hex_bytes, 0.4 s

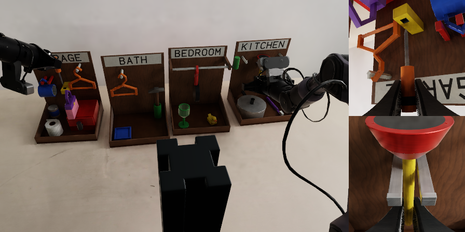R 285 482 749, -13 34 93, 99 0 14, 8. L -338 366 648, 33 65 69, -90 0 43, 13. Camera 579, 0 65 76, 100 0 0

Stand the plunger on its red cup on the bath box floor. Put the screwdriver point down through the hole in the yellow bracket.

800800800800800800FFF85C7F28588217FD7E1FFF
